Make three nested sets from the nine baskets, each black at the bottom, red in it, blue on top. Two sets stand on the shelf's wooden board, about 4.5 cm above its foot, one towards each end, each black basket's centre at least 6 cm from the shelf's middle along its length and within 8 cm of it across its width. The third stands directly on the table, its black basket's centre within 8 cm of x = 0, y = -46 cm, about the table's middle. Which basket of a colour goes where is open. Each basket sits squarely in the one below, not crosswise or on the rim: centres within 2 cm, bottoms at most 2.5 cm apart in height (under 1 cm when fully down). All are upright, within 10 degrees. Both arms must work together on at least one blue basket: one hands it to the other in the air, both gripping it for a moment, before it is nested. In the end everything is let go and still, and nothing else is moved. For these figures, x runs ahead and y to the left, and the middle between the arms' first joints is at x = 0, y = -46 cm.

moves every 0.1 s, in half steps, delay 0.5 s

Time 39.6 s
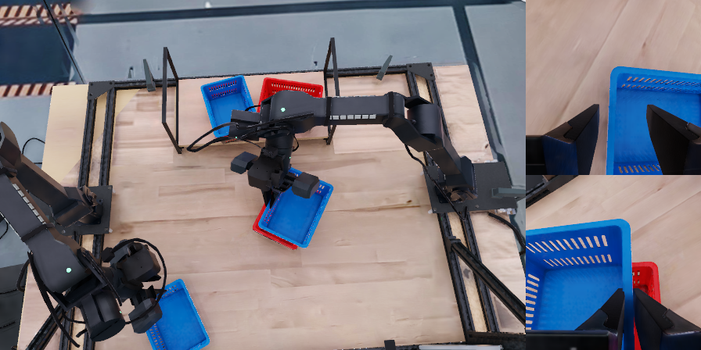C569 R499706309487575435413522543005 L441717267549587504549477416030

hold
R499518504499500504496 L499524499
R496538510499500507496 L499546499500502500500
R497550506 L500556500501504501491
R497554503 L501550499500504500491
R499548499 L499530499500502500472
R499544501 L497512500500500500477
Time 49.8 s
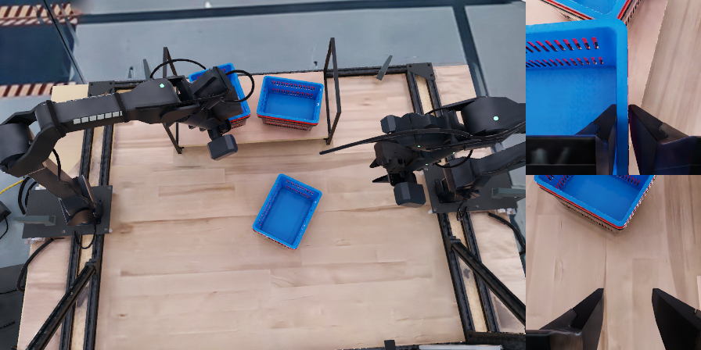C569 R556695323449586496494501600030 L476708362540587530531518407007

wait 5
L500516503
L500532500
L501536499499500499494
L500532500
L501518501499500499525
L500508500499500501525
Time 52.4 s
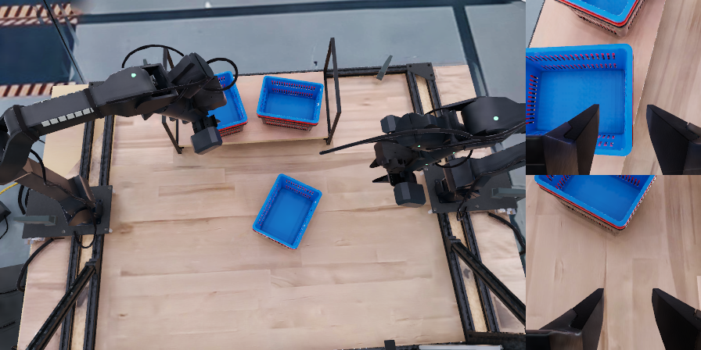C569 R556695323449586496494501600030 L470696361541586530531518407030

hold
hold
hold
hold
hold
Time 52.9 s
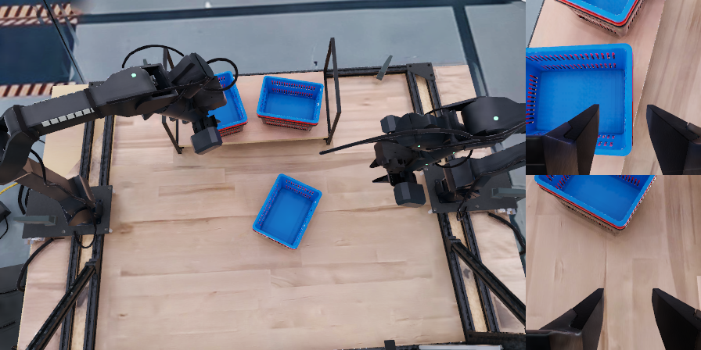C569 R556695323449586496494501600030 L470696360541586530531518407030

hold
hold
hold
hold
hold
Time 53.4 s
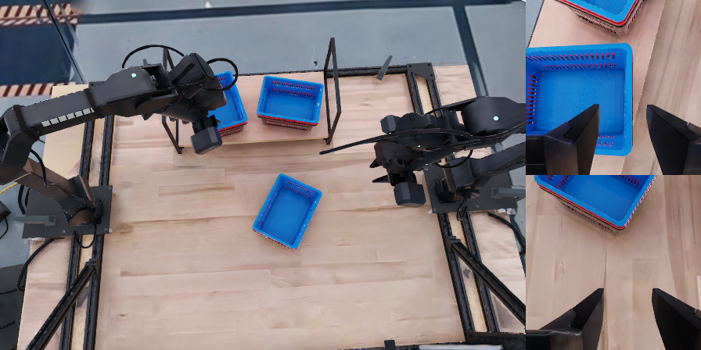C569 R556695323449586496494501600030 L470696360541586530531518407030

done
